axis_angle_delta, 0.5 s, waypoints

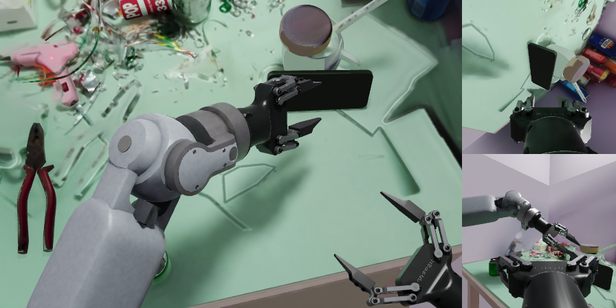R 305 -141 147, 77 63 9, 63 -78 3, 101. L 489 -137 126, 34 -76 -56, 75 -13 64, 50. Camera 103 69 1008, 36 -8 -93, -22 -98 0

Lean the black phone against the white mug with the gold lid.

right position: 0.0 0.0 0.0; rotation: 0.92 0.11 -0.37 0.1; gripper: 10.1
left position: -0.6 -0.3 0.5; rotation: -0.03 -1.00 -0.06 0.6; gripper: 7.9
